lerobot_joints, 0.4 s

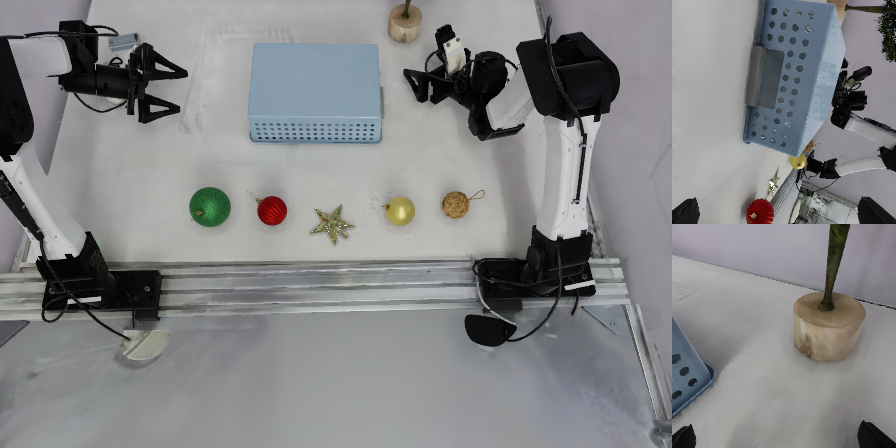R joints 11 130 51 64 -23 -5, 494 -239 45, 79 55 -27, 56 -83 -3, 92. L joints 4 114 70 -35 65 -19, 380 276 113, 13 -90 -42, 18 -40 90, 91. Camera -222 -19 876, 38 -1 -93, -3 -100 0
{"right_j1.pos": 10.5, "right_j2.pos": 130.5, "right_j3.pos": 50.9, "right_j4.pos": 63.7, "right_j5.pos": -22.8, "right_j6.pos": -4.9, "right_grip.pos": 100, "left_j1.pos": 3.8, "left_j2.pos": 113.8, "left_j3.pos": 70.1, "left_j4.pos": -35.4, "left_j5.pos": 65.3, "left_j6.pos": -18.6, "left_grip.pos": 99}

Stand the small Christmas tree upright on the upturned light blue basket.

{"right_j1.pos": 14.3, "right_j2.pos": 137.3, "right_j3.pos": 57.8, "right_j4.pos": 70.8, "right_j5.pos": -5.2, "right_j6.pos": -0.8, "right_grip.pos": 100, "left_j1.pos": 3.8, "left_j2.pos": 113.8, "left_j3.pos": 70.1, "left_j4.pos": -35.4, "left_j5.pos": 65.4, "left_j6.pos": -18.6, "left_grip.pos": 99}
